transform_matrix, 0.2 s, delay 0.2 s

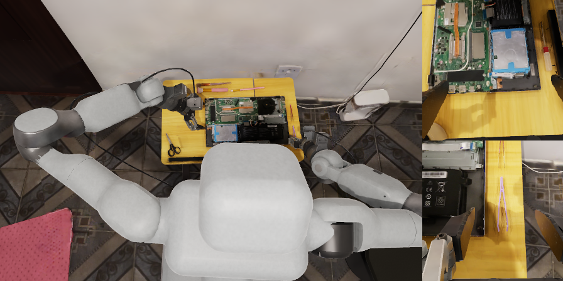R 389 -288 54, 57 6 -82, 9 -100 0, 64. L 424 99 136, 5 -57 -82, -100 -9 0, 100. Camera -36 53 1285, 30 1 -95, 5 -100 0
right matrix: 0.818 0.092 0.567 0.389 0.073 -0.996 0.055 -0.288 0.570 -0.003 -0.822 0.054; gripper: 0.064
left matrix: 0.072 -0.996 0.047 0.424 -0.819 -0.086 -0.568 0.099 0.569 0.003 -0.822 0.136; gripper: 0.100

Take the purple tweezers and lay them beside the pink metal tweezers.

right matrix: 0.819 0.090 0.567 0.380 0.071 -0.996 0.055 -0.288 0.570 -0.005 -0.822 0.068; gripper: 0.100
left matrix: 0.074 -0.996 0.048 0.424 -0.819 -0.088 -0.567 0.099 0.569 0.002 -0.822 0.136
